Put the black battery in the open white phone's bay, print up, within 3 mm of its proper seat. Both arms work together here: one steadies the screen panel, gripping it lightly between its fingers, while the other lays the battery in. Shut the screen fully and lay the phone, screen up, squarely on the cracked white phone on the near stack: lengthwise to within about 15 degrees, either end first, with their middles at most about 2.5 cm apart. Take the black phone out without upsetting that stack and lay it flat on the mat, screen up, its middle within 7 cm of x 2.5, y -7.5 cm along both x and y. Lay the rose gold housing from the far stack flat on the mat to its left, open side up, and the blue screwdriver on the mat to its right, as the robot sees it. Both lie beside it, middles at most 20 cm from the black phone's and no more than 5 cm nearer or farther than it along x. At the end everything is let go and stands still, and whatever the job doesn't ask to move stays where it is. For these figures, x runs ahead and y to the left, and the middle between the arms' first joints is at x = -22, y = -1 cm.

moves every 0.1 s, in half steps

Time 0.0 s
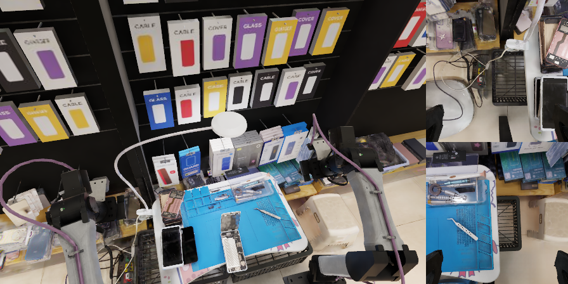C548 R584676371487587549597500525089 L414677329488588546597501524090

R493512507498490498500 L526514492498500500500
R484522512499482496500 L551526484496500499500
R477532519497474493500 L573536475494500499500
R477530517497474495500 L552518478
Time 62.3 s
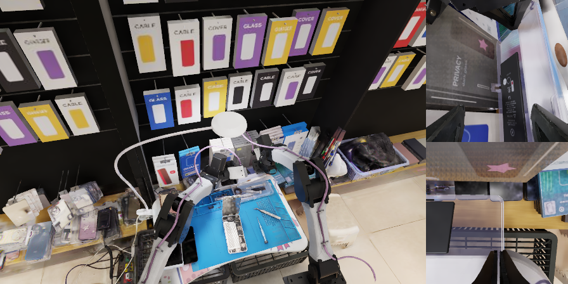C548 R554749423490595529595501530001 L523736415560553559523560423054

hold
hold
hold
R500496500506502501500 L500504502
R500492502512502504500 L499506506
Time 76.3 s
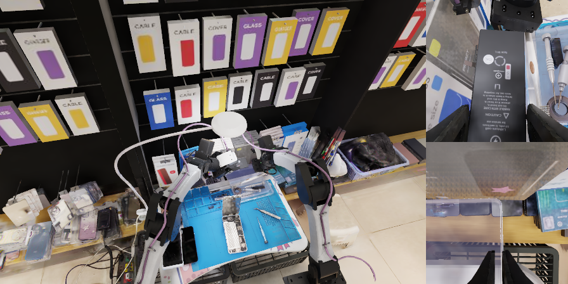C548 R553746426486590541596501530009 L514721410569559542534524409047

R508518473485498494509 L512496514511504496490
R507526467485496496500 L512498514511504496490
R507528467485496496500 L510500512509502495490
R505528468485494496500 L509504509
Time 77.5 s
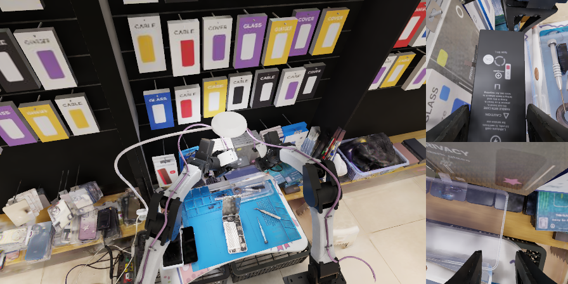C548 R555738421478591536586501551027 L516720412571556544534528410047

R478452488521438509508
R475446490523438510506 L498494502
R473438492524436512508 L499490504
R473436492524436512505 L501490504
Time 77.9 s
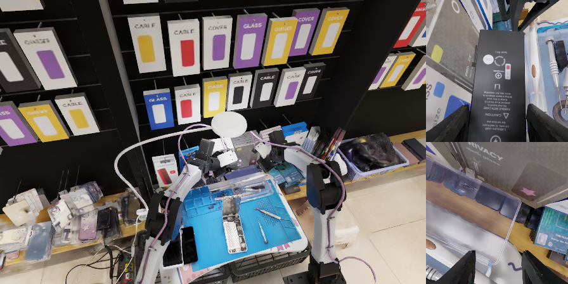C548 R553734419466587534570499571037 L516721412571557543533527410047

R474438488524436512508 L502492502
R474436488524436512506
R473430490526436514508
R473426490526436514505
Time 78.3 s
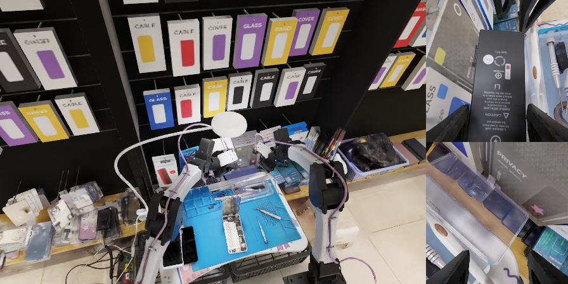C548 R552730418454583530549495587047 L516720412571556543533527410047

R472430487524436514508
R471438481522436514506
R467450479520436513509
R466466472516436513506
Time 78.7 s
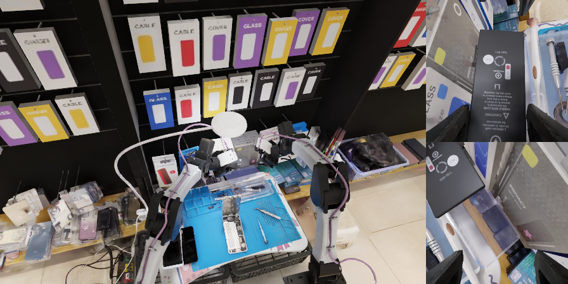C548 R551721418444578527527486595056 L516720412571556543533527410047

R462480472512436512508
R458486469510438512505
R450488468510438512508
R443488465510440512506
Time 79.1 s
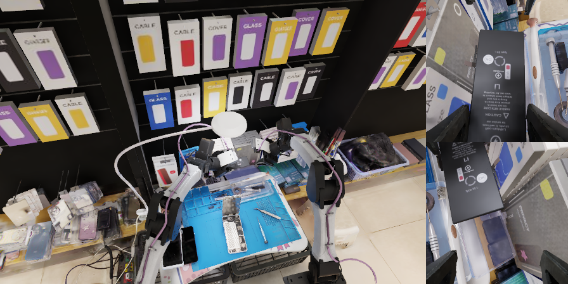C548 R547719418436575516498478597068 L516720412571556543533527410047

R454492468506454511500
R451498466502462511500
R452502468500472510500
R455502475500476510500
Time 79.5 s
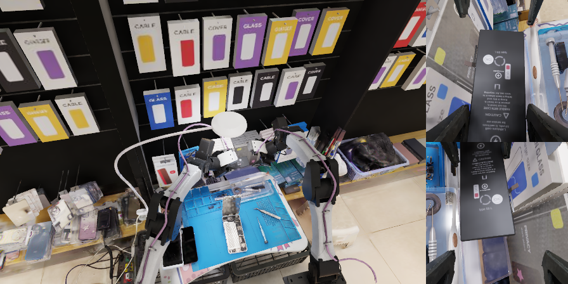C548 R542719416433574509483473595069 L516720412571556543533527410047

R461500478498480510500
R464500482498486510500
R466500482496490510500
R466502482496492510500
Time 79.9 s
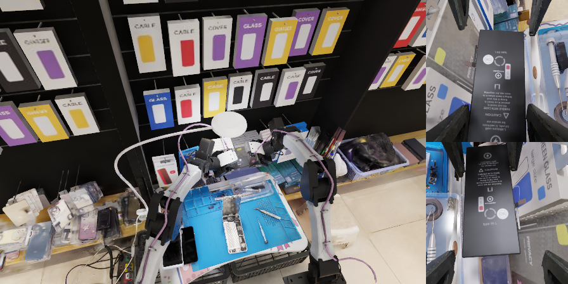C548 R539719415432573506479473594069 L516720412571556543533527410047

R466506482497492508500
R468506483495494507500
R474508484495494507500
R480508485493496507500
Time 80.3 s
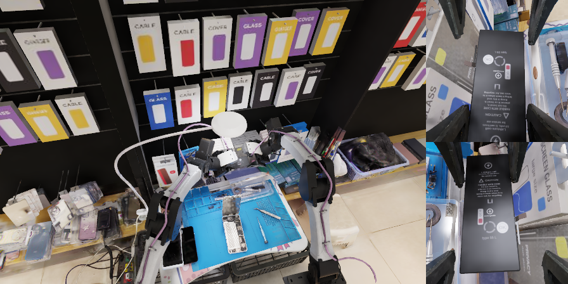C548 R536719415432573506478471593069 L516720412571556543533527410047

R486508486493496507500
R486508484491498507500
R486508484491496507500
R486508484491496507500
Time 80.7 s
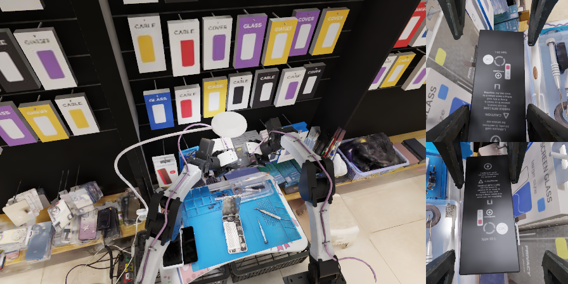C548 R536719415431573506478471593069 L516720412571556543533527410047

R488508484493496507500
R490506486495498505500
R493502491
R496494499
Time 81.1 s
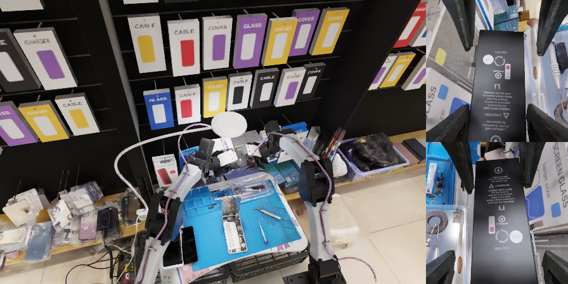C548 R535721413430571502477475594069 L516720412571556543533527410047

R499490504
R501490504
R501492504
R502492502
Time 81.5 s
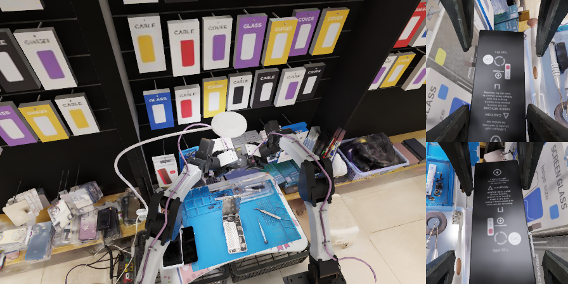C548 R534721413429571502477474594069 L516720412571556543533527410047

R502492502
R502492502
R502492502
R502492500
R502494500
R504492501508498487500
R508492499514494476500
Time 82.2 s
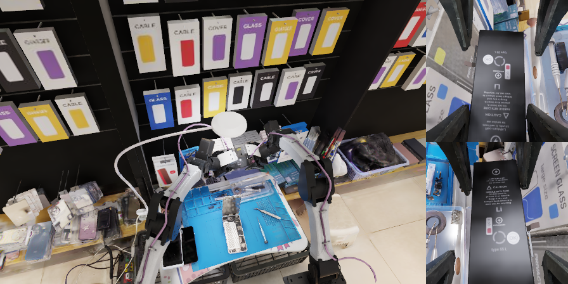C548 R534721413431572503477474594069 L516720412571556543533527410047

R508490499516494478500
R506488499513496484500
R508490499510498489500
R508494499507498491500
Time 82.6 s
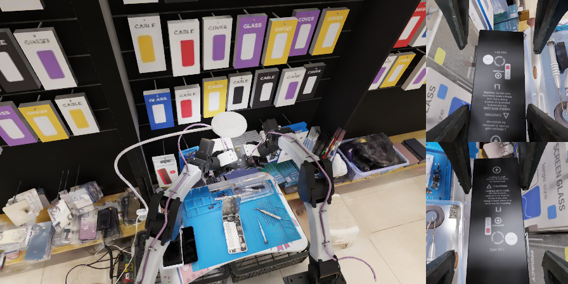C548 R534720413435575505474471592069 L516720412571556543533527410047

R508496499505498493500
R506498499505498495500
R504496499503498494500
R502496498
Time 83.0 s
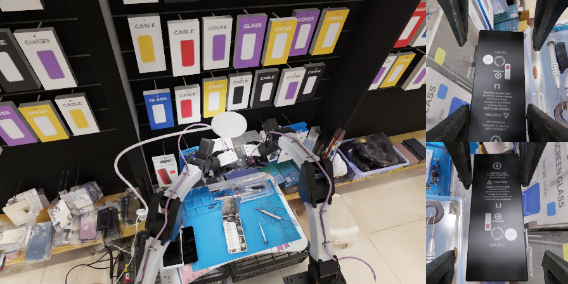C548 R535720413436577506473470592069 L516720412571556543533527410047

hold
hold
R498496502
R498496502
